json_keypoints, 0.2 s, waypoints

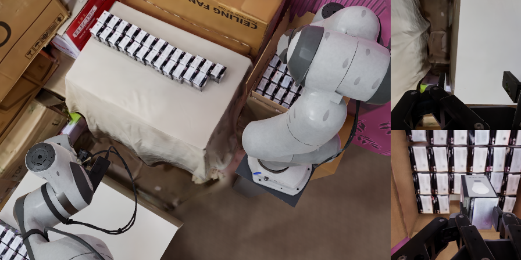R 58 -714 67, -3 -14 -99, 100 3 -4, 32. L 478 67 176, -1 3 -100, -8 100 4, 73. Camera 124 -16 1362, 11 -18 -98, -86 -51 0
{"right": {"points": [62.3, -697.3, 186.0, 32.3, -714.9, 68.2, 84.5, -713.4, 66.2]}, "left": {"points": [478.5, 62.5, 295.7, 473.8, 112.7, 177.4, 481.5, 20.5, 174.1]}}

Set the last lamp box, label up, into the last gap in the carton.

{"right": {"points": [52.5, -721.0, 169.8, 22.5, -744.8, 53.1, 75.0, -743.3, 51.1]}, "left": {"points": [478.2, 62.5, 295.5, 473.6, 112.1, 177.2, 481.3, 20.9, 174.0]}}
